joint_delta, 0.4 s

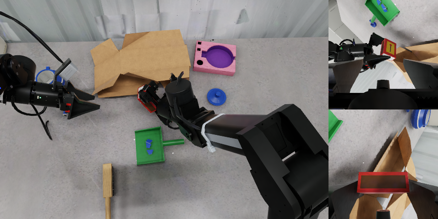R joints 24 119 56 26 -13 70, 444 -17 100, 61 52 -60, 36 49 80, 70. L joints 4 130 101 -69 60 55, 418 131 176, -4 -87 -49, 69 33 -64, 77. Camera 139 -20 740, 38 -6 -92, -12 -99 1

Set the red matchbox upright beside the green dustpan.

R507534469692418834494 L464560591493521497501
